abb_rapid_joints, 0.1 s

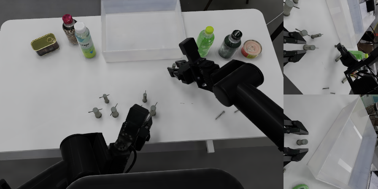R joints -43 -32 60 -71 -47 31 7, 582 -118 48, 54 46 -70, 64 -77 -1, 36. L joints -7 33 -51 -125 50 42 43, 355 0 107, 68 -36 -63, -47 -88 0, 16. Camera 143 11 846, 38 0 -93, 1 -100 0
T_ROB_R: MoveAbsJ [-43.1,-32.4,60.1,-71.3,-46.7,30.7,7.4], vmax, fine, tool0;
T_ROB_R: g_MoveTo 36.4;
T_ROB_L: MoveAbsJ [-7.1,33.1,-50.7,-125.4,49.8,42.5,43.2], vmax, fine, tool0;
T_ROB_L: g_MoveTo 16.2;

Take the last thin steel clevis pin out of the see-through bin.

T_ROB_R: MoveAbsJ [-43.7,-30.7,60.8,-68.5,-45.6,29.9,7.8], vmax, fine, tool0;
T_ROB_R: g_MoveTo 0.0;
T_ROB_L: g_MoveTo 16.9;
